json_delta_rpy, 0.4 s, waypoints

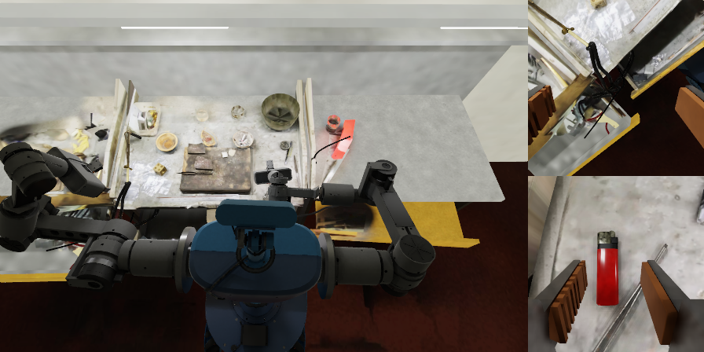R 425 -32 59, 54 9 -84, 18 -98 1, 31. L 222 486 342, 29 -2 -96, -64 -74 -18, 68. Camera -165 -13 1140, 47 0 -88, 4 -100 2

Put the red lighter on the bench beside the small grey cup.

{"right": {"position": {"x": 16.6, "y": 8.2, "z": -41.9}, "rotation": {"roll": 0.0, "pitch": 0.0, "yaw": -0.5}, "grip": 0.45}, "left": {"rotation": {"roll": 0.0, "pitch": -0.1, "yaw": 0.0}}}
